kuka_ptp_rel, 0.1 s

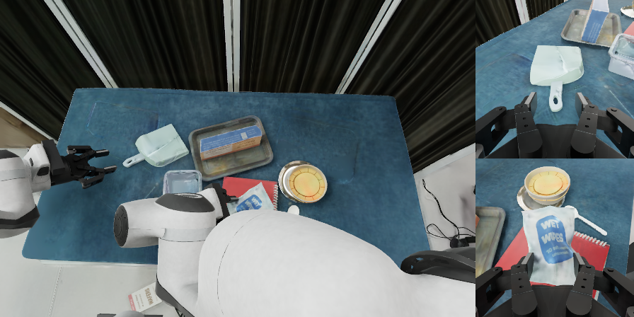R joints 20 9 32 -141 -44 116 109, 325 -27 119, 25 -61 -76, -94 -35 -3, 49. L joints 8 23 25 -136 -81 114 109, 472 364 80, 45 -68 -57, -83 -55 0, 50. Camera 178 -24 843, 38 -1 -93, 2 -100 1

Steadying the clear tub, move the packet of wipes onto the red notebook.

R: PTP_REL {A1 0.57, A2 2.67, A3 -0.87, A4 0.70, A5 -1.58, A6 0.05, A7 3.30}
R: GRIP(9.1)
L: GRIP(50.1)
